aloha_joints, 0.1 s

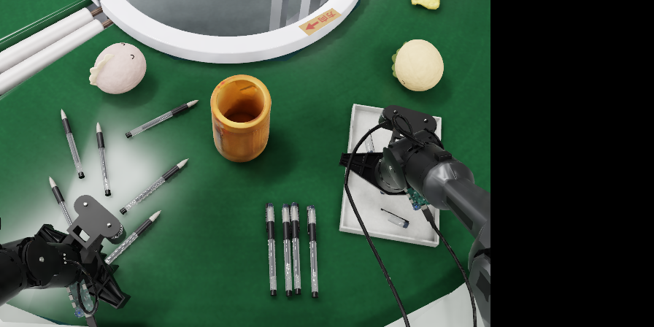R joints 9 111 -64 -14 32 40, 400 -252 21, 31 -9 -95, 31 95 1, 24. L joints -18 90 -31 -30 18 52, 257 191 15, 29 -24 -93, 64 76 0, 20. Camera 7 -9 850, 45 -1 -89, 0 -100 2
[-0.306, 1.572, -0.537, -0.531, 0.320, 0.900, 0.24, 0.164, 1.944, -1.124, -0.244, 0.562, 0.700, 0.29]

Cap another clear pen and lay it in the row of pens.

[-0.306, 1.572, -0.536, -0.531, 0.320, 0.900, 0.24, 0.166, 1.944, -1.108, -0.246, 0.556, 0.705, 0.31]
